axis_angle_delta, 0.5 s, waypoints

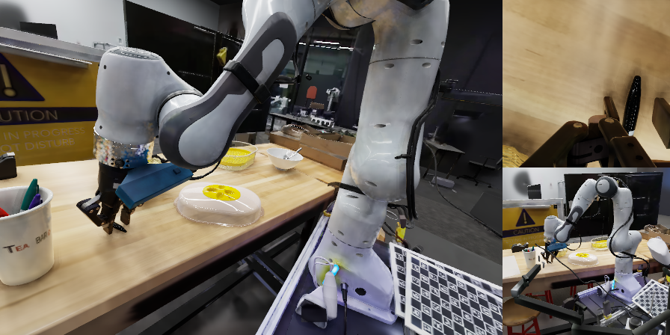R 440 322 17, 24 2 -97, -9 100 0, 34. Camera 47 514 334, 42 -83 -36, -85 -50 16

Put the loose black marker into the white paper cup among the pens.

position: -0.2 0.0 -0.2; rotation: 0.34 0.92 0.19 0.1; gripper: 0.0
